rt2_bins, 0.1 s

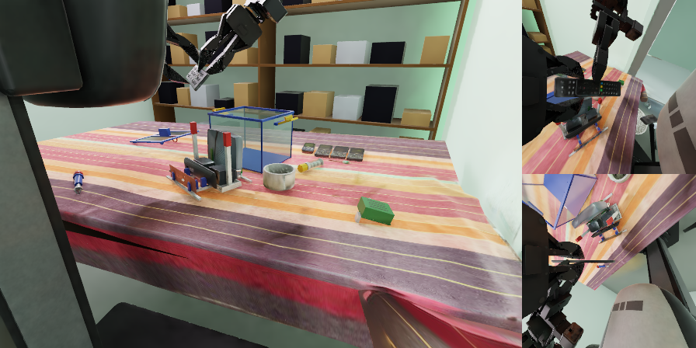R 268 -64 308, -26 66 -70, -51 53 68, 8. L 288 -23 299, 4 -76 -65, -37 59 -72, 47. Camera -361 -415 321, 88 28 -38, 31 -95 0

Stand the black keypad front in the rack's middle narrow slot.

0 128 128 128 128 128 128 255 128 128 128 128 128 128 232
